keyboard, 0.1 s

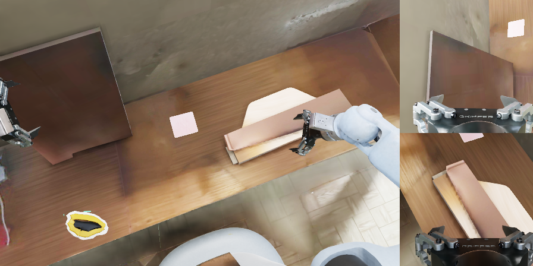R 313 1010 340, -31 92 22, 18 -17 97, 103. L -385 648 287, 2 80 60, 28 57 -77, 103. Camera 1183, 0 95 32, 100 0 0

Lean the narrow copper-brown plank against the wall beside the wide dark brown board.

R> d7 f13 w17 k1 q5 l3
